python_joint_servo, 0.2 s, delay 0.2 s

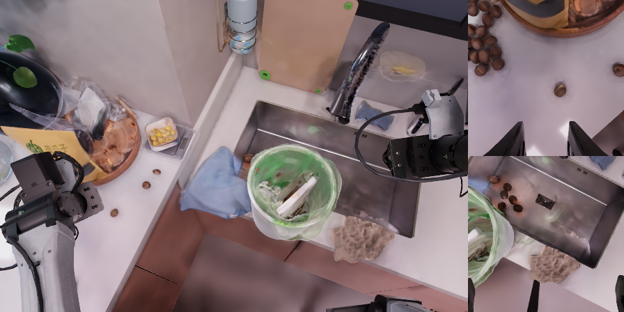R joints -12 78 98 -83 -5 -12, 283 -295 315, 45 -1 -89, 2 -100 2, 98. L joints 22 79 67 -50 -3 2, 307 385 186, 41 22 -88, 37 -93 -6, 31. Camera 54 56 842, 45 -3 -89, -10 -99 -2
right.servo_j([-0.212, 1.369, 1.718, -1.451, -0.085, -0.213])
right.gripper.move(0.098)
left.servo_j([0.381, 1.384, 1.176, -0.881, -0.058, 0.036])
left.gripper.move(0.031)

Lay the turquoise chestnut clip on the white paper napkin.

left.servo_j([0.599, 1.230, 1.054, -0.893, 0.086, 0.244])
left.gripper.move(0.035)
